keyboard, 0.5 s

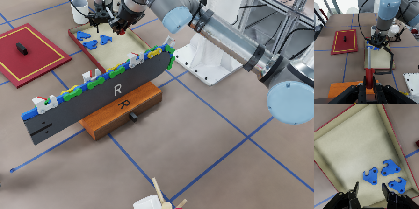R -183 841 1186, -2 98 17, -99 0 -12, 69. L -86 624 891, -31 87 40, 79 0 61, 20. Camera 904, 5 75 66, 100 -7 0

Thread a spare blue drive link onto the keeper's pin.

R> a1 f22 w4 x9 L> x20
